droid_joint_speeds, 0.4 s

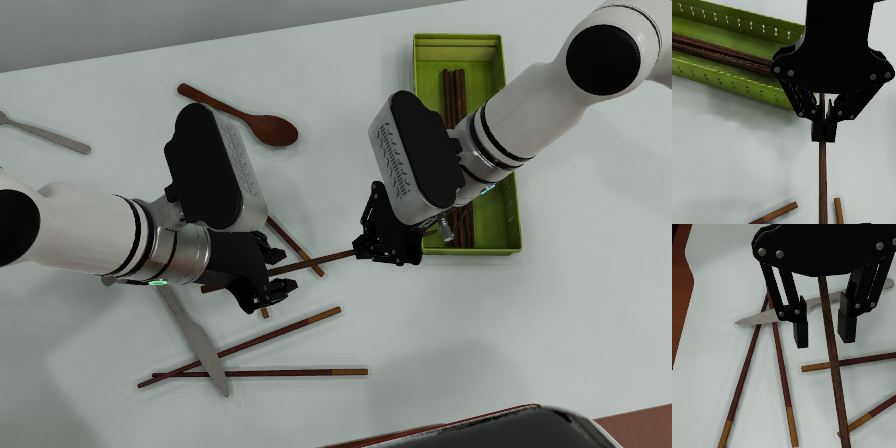R joints 47 87 -128 -73 92 63 -59, 346 -56 112, -1 50 -86, 100 2 0, 5. L joints -60 -75 152 86 -102 -41 37, 334 37 136, 5 -50 -86, -99 -12 1, 27. Camera 110 33 781, 37 -9 -92, -24 -97 0

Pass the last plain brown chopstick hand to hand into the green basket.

[-0.29, -0.17, -0.06, -0.47, -0.40, -0.34, 0.91, 1.00, -0.01, 0.22, 0.34, 0.54, 1.01, 0.44, -1.70, 0.49]
